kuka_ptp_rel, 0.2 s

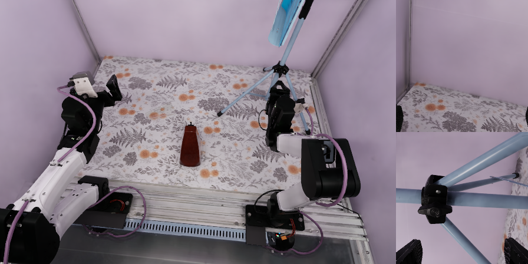R joints 7 85 31 50 15 85, 428 -299 206, 99 -15 -8, -10 -10 -99, 58. L joints -1 43 25 20 -8 -11, 321 323 293, 99 12 2, 11 -97 19, 93. Camera -182 -34 840, 53 3 -85, 9 -100 2

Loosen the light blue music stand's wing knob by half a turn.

R: PTP_REL {A1 -0.01, A2 -0.12, A3 -0.09, A4 -0.04, A5 -0.05, A6 -0.08}
R: GRIP(57.6)
